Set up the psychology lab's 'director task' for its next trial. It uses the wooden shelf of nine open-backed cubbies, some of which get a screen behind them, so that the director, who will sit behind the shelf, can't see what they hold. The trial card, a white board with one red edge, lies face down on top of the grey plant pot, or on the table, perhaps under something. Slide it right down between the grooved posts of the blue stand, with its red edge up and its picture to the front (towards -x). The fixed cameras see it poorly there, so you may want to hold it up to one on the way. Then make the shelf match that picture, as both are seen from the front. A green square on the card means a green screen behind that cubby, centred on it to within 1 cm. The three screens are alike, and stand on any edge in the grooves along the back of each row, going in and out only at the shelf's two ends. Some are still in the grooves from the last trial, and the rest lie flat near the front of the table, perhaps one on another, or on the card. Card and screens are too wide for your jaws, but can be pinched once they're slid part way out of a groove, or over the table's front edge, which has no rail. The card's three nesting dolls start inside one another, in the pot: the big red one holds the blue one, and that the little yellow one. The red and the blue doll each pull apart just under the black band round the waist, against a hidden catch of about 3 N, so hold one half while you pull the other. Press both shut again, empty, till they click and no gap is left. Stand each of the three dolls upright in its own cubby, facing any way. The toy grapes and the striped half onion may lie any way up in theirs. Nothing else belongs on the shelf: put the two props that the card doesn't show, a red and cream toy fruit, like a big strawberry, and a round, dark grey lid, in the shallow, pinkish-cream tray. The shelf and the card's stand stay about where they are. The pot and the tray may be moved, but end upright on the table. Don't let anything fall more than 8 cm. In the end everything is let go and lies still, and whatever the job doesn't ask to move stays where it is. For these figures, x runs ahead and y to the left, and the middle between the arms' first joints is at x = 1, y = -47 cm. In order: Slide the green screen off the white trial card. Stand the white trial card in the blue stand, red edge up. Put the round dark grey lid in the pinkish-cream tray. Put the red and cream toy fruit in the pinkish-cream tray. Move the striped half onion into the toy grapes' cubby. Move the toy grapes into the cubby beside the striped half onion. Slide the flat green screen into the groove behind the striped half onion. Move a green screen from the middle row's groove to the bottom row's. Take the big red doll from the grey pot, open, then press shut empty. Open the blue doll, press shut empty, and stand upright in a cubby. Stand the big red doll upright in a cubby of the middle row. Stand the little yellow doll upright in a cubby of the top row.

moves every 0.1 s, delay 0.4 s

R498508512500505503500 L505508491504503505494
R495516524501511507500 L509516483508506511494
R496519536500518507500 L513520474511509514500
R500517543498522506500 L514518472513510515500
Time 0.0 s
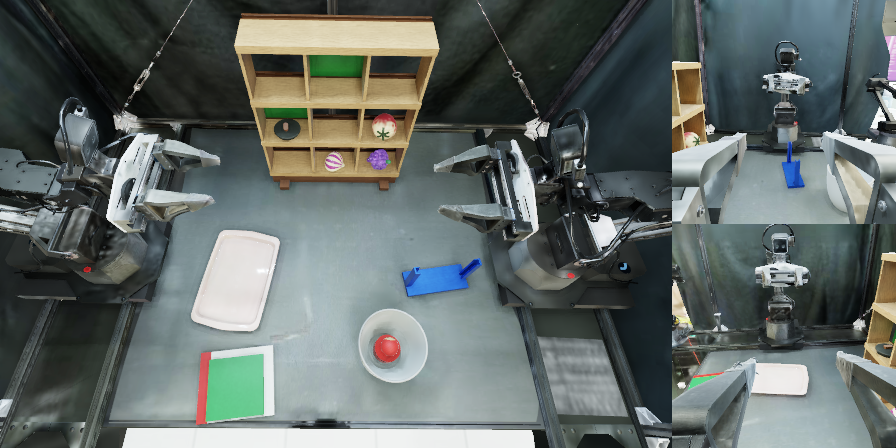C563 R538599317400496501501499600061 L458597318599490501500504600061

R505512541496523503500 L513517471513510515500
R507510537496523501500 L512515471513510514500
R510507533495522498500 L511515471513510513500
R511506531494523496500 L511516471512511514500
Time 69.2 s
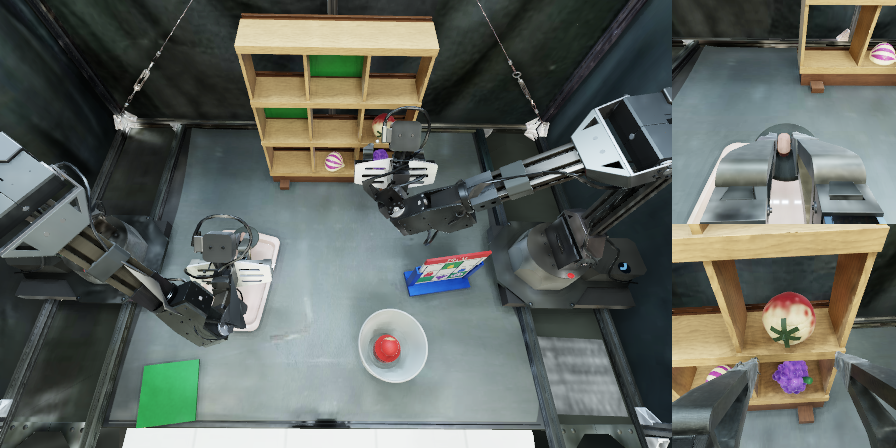C563 R529634367498531595600500502058 L452659324500538592400501499010

L495516501
L496512500
L497509501
L497508500
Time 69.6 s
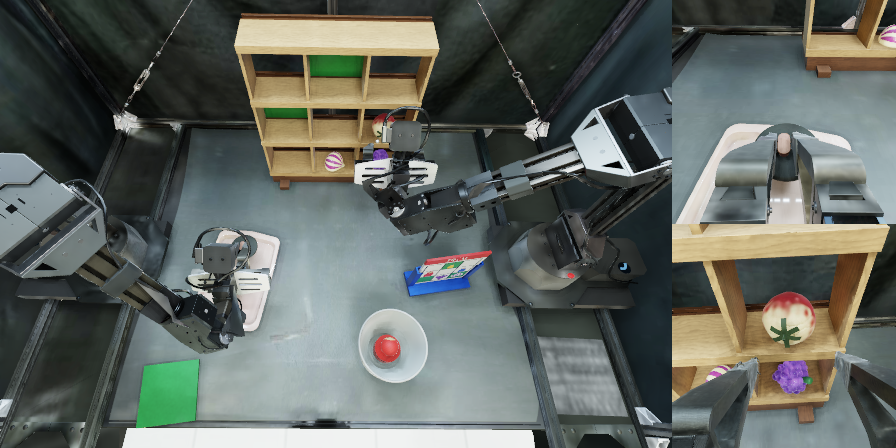C563 R529634367498531595600500502058 L450667323500538592400501499010

L498508500
L498507500
L499508500
L499505500
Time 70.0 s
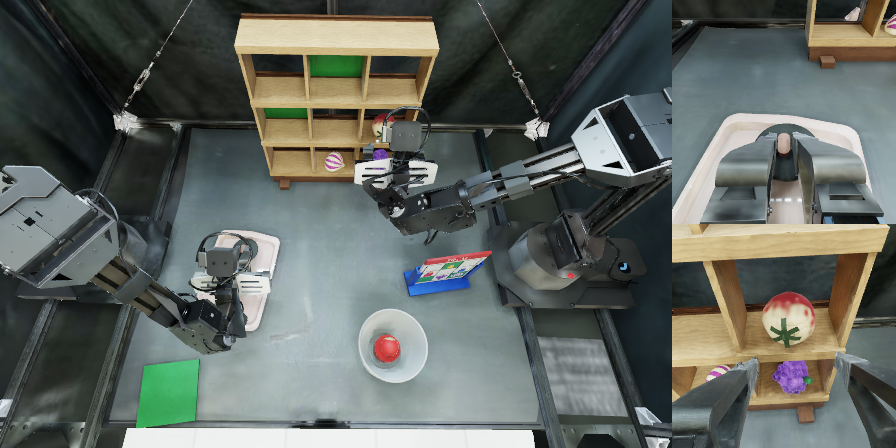C563 R529634367498531595600500502058 L450672323499538593400500499010

L500502499
L500501499
L500501498500501500520
L500501499500501500520
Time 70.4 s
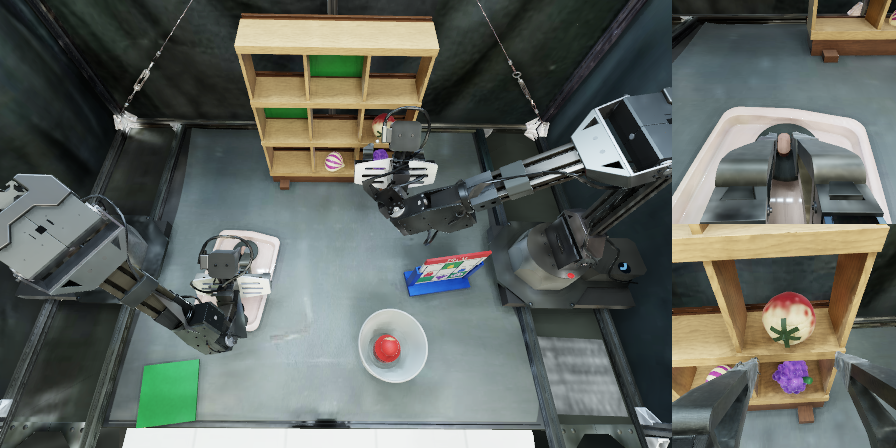C563 R529634367498531595600500502058 L449675323499537593400499499010

L500501499501501500515
hold
hold
hold
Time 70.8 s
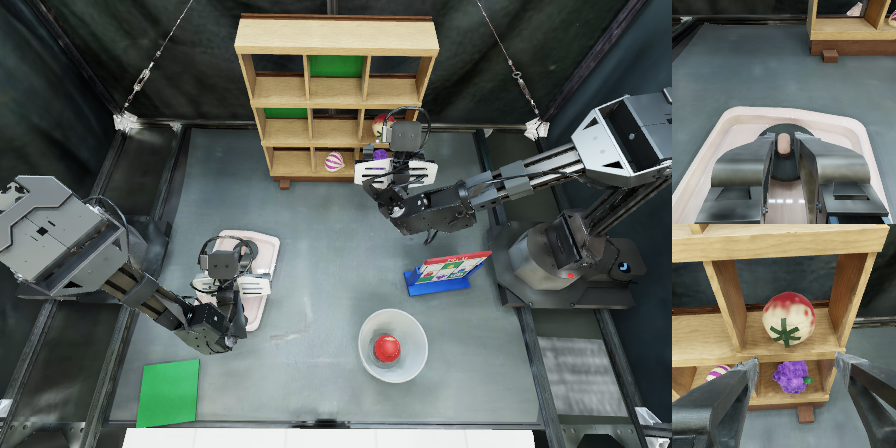C563 R529634367498531595600500502058 L449675323499537593400499499020

hold
hold
hold
hold
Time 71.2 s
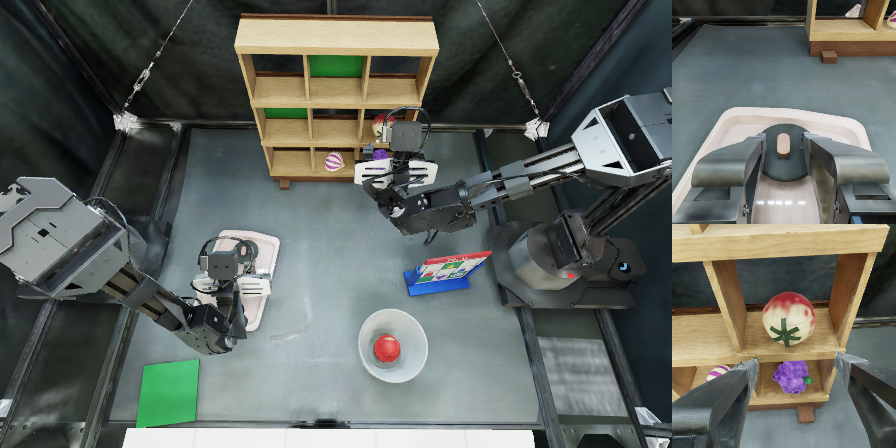C563 R529634367498531595600500502058 L449675323500536593400500500028

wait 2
R500500508
R499500515
R499501522
R500501524
R499501522
R498501518
R498501514
R498502512
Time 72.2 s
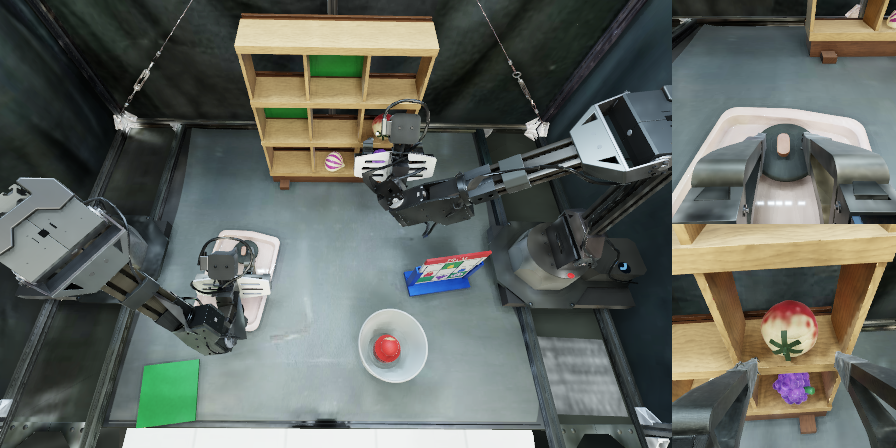C563 R529634371498532595600501501058 L449675323500536593400500500028

R497501510
R498501509
R497501510
R497500507
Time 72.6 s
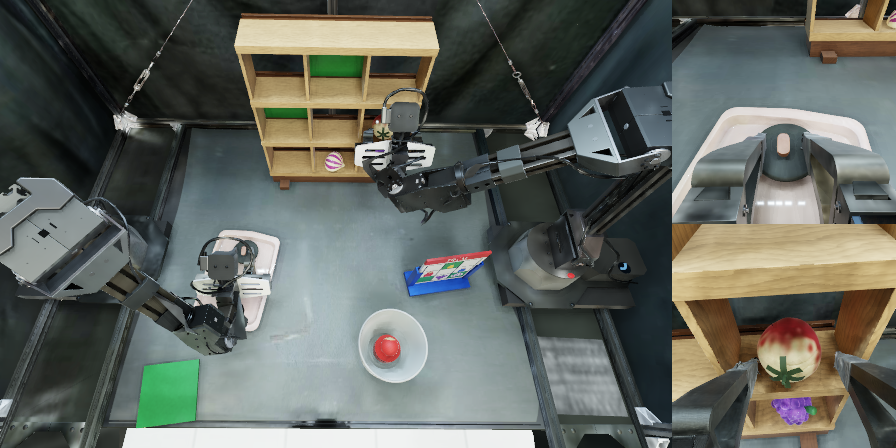C563 R530635378498532595600501501058 L449675323500536593400500500028

R498500507501500500496
R498501509
R498501507
R497500504
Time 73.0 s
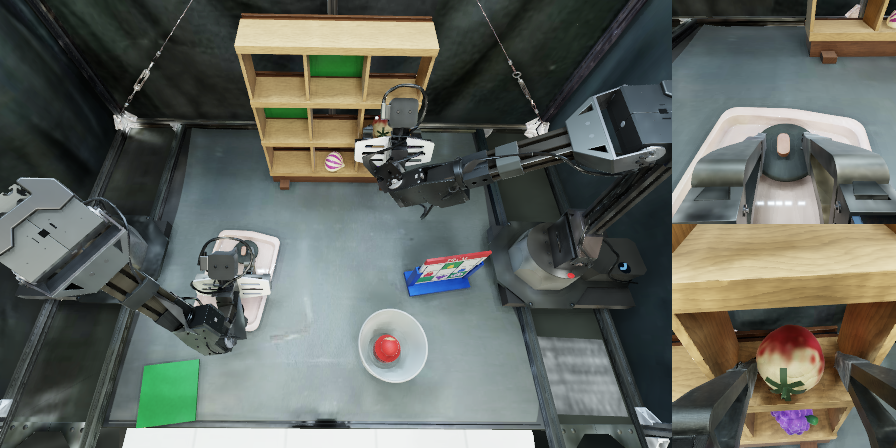C563 R530635381498532595600501502058 L449675323500536593400500500028

R498499503
R498500503
R498499503
R498499503
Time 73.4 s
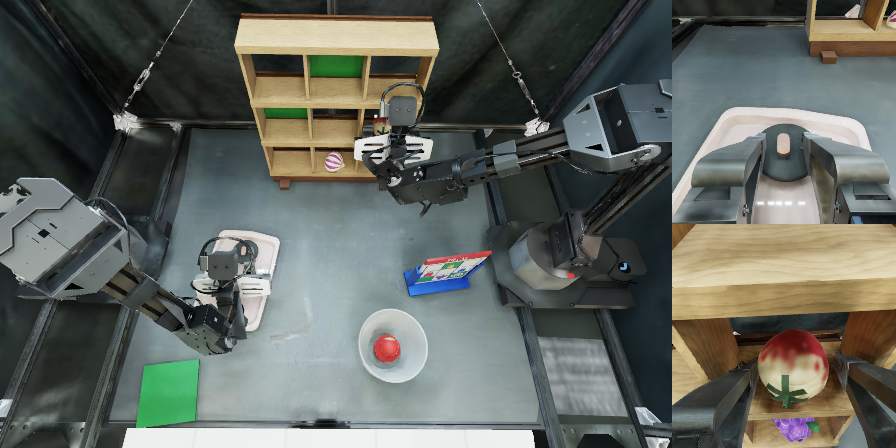C563 R529635383498531595600500502055 L449675323500536593400500500028

R499499502
hold
hold
hold
R499501500500499500495
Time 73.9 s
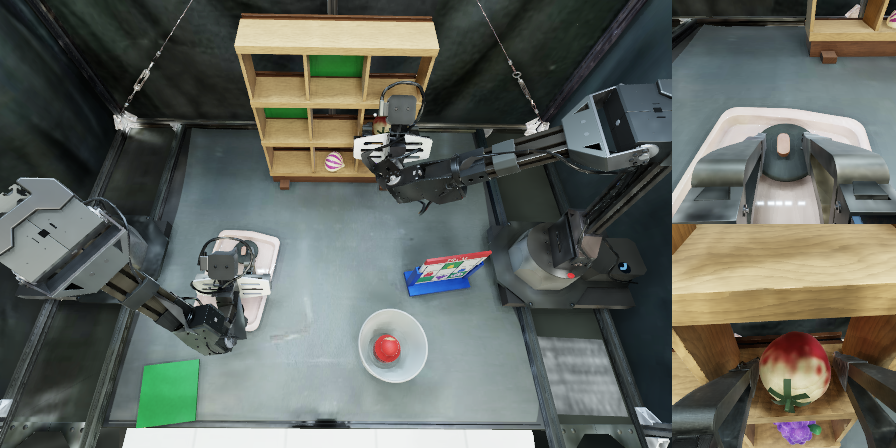C563 R529635383498531595600500502055 L449675323500536593400500500028

R499500499500500500495
R500500499500500500490
R500500499500500500490
R501501499499500500490
R500500499500500500490
R501500499499500500495
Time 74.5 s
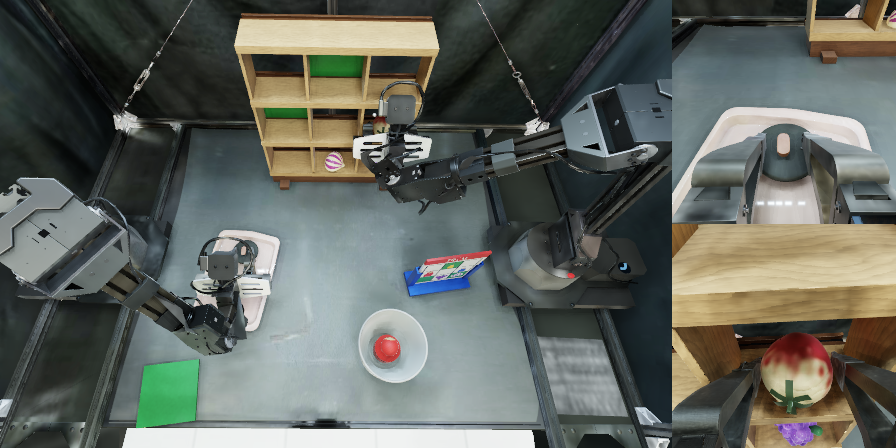C563 R529635384498531595600500502050 L449675323500536593400500500028

R500500499500500500495
R500500499500500500495
R500500500500500500505
hold
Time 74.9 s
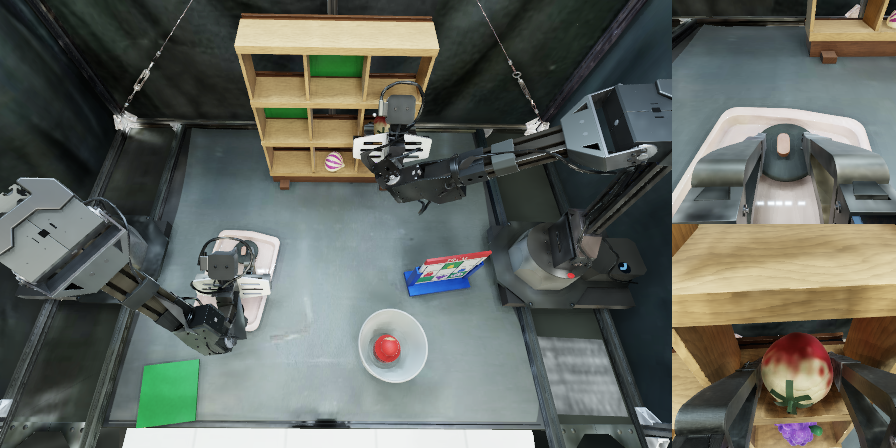C563 R529635384498531595600500502046 L449675323500536593400500500028

hold
R500494499 L500496491
R500488499 L500492482
R500486489 L500481474
R500486480 L501471473
R497490481 L502474483
R497493479 L502468491
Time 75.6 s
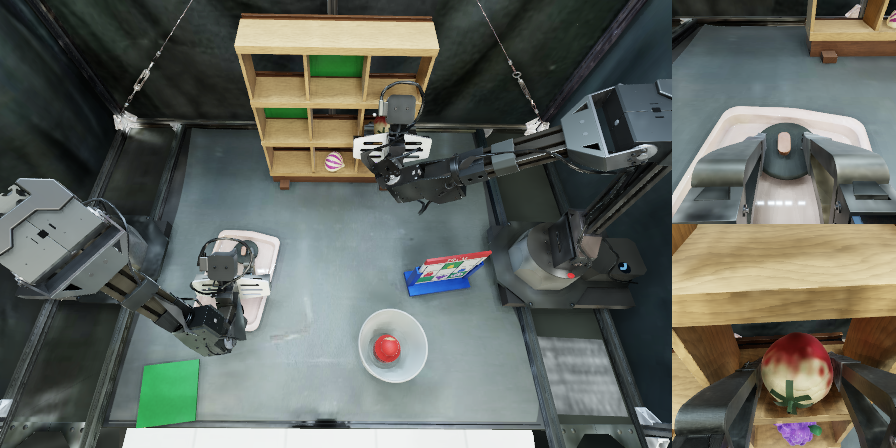C563 R529635384498531595600500502046 L449675322500536593400500500028

R500495477 L502461496500501499500
R499496472 L502452496
R499496469 L503453506501505498510
R499498470 L502455517502507498510
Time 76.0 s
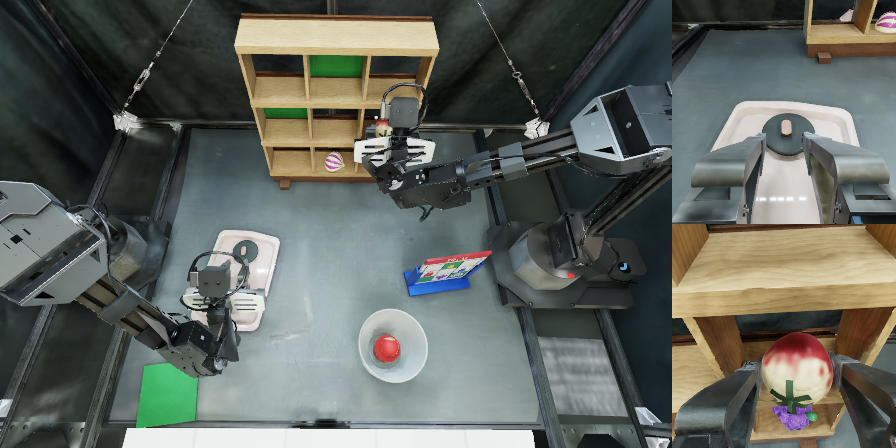C563 R529633378499531595600500501046 L448669314500536593400498501028

R499498471500499500500 L500458526502508499505
R499498479 L499469522502505499500
R487501481500495501500 L499470524503504499507
R476504481500491502500 L498467527503506499507
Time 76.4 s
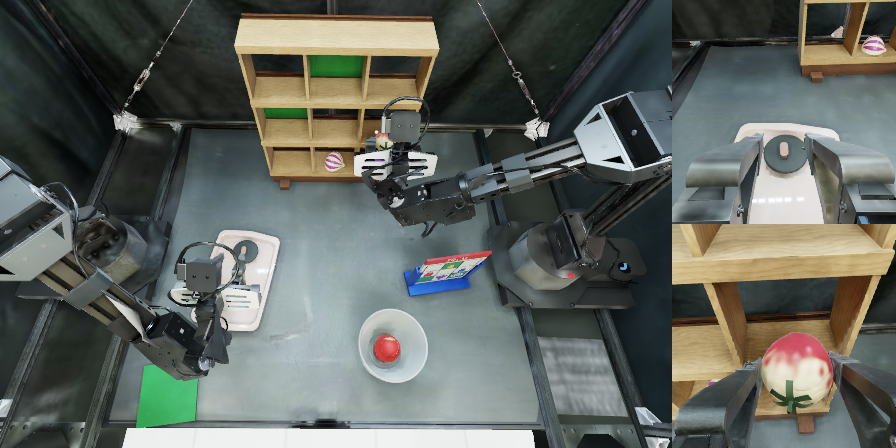C563 R529632369499531595600500502046 L449656314504536593400499505034

R467507478500488501500 L498462531504507499505
R474506483501490500500 L498472524503505499500
R472506483501490500500 L497472524503505499508
R467508482501488500500 L496469527504507499507
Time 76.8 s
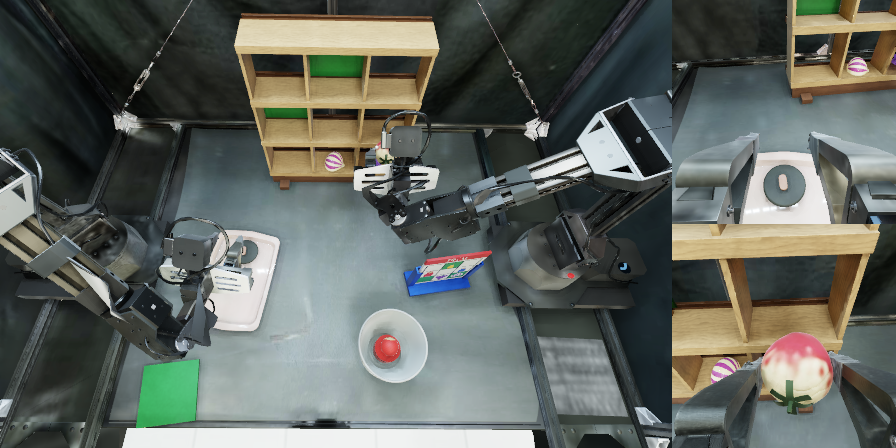C563 R527632362496532595600500504046 L449646320513535593401499514041

R462510478501486501500 L496464531504508498500
R471507483501489501500 L496474524503505499500
R471507482500489501500 L496473524504505498511
R467508481500488501500 L494470527505507499511
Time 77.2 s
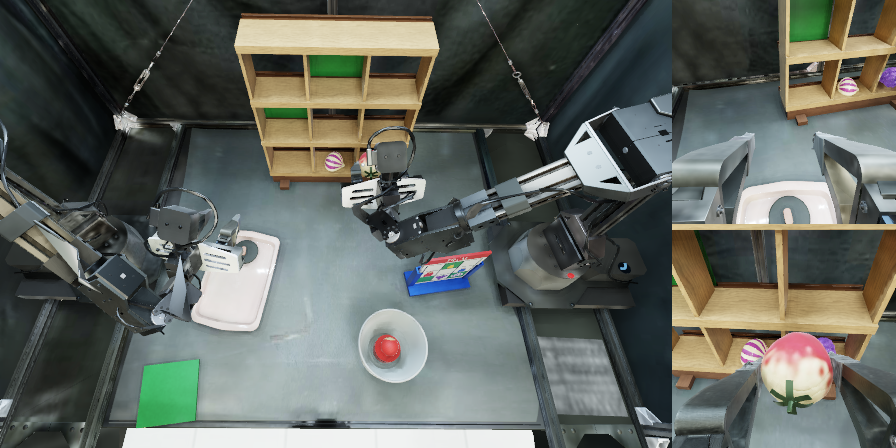C563 R519635356485532594599500516046 L448636327521533592403500522049

R462509477501486501500 L493465530505508498506
R471506481501489500500 L494474523504505498500
R472506481501489500500 L493474523505506498500
R468507480500488501500 L492470524507508498500
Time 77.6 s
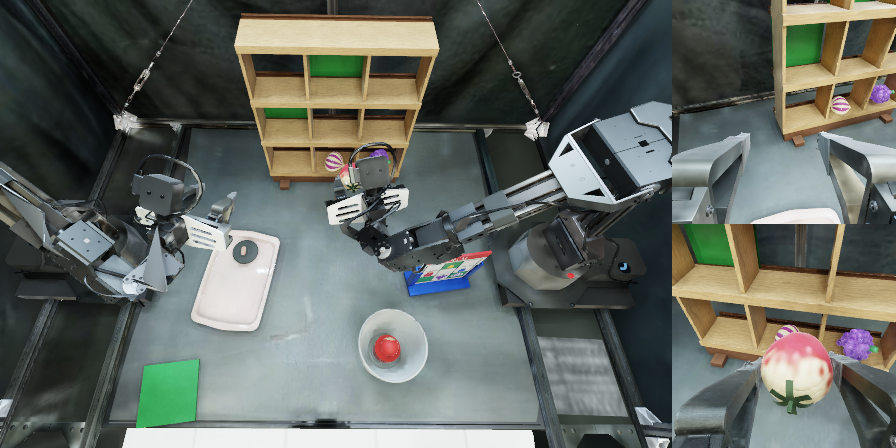C563 R509638350473532591596500529046 L447627335530531590405500531058

R464510476500486501500 L490465528507509497500
R473506480501489501500 L492474521506506498500
R472506479501489501500 L492478519506504498500
R468506477501488501500 L493478517506504499500
